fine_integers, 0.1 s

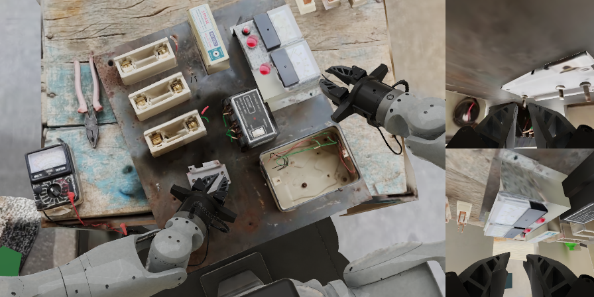R 389 -325 189, 74 35 -57, -40 92 4, 20. L 288 -51 52, 49 -59 -64, 73 68 -7, 11. Camera 148 -3 1218, 17 -7 -98, -36 -93 0
38904,-32459,18928,-4260,21482,2758,2032,28840,-5079,5152,8870,21377,-5013,1138

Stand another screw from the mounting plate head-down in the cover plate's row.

38893,-32452,18917,-4279,21483,2768,2046,28533,-4526,6644,8844,21364,-4995,1090
